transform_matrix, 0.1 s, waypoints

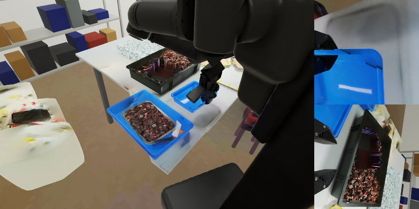R 437 -184 213, 54 64 -54, 77 -64 -1, 50. L 261 -8 57, 28 -24 -93, 90 39 17, 11. Camera -314 452 657, 70 -23 -67, -32 -95 0
right matrix: 0.354 0.765 0.537 0.437 0.414 -0.644 0.644 -0.184 0.839 -0.006 -0.545 0.213; gripper: 0.050
left matrix: -0.327 0.903 0.277 0.261 0.887 0.395 -0.240 -0.008 -0.326 0.167 -0.930 0.057; gripper: 0.011

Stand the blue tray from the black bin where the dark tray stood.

right matrix: 0.352 0.767 0.536 0.437 0.417 -0.641 0.644 -0.184 0.838 -0.003 -0.546 0.213
left matrix: -0.335 0.897 0.290 0.264 0.880 0.407 -0.244 -0.011 -0.337 0.173 -0.926 0.047; gripper: 0.000
